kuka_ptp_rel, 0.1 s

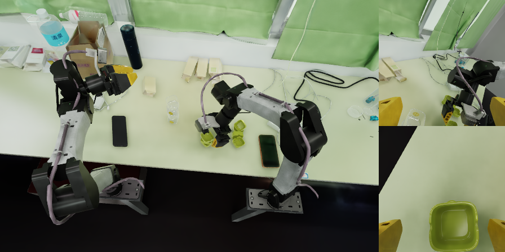R joints 36 106 75 -60 -31 -82, 218 -45 79, -32 42 -85, 87 48 -9, 79. L joints 18 63 45 18 78 -32, 297 233 334, 49 -87 0, -74 -42 52, 79. Camera -161 25 852, 48 1 -88, 7 -100 2

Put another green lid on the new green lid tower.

R: PTP_REL {A1 -0.26, A2 -1.96, A3 -1.26, A4 0.51, A5 0.75, A6 3.41}
R: GRIP(78.9)
L: GRIP(78.4)
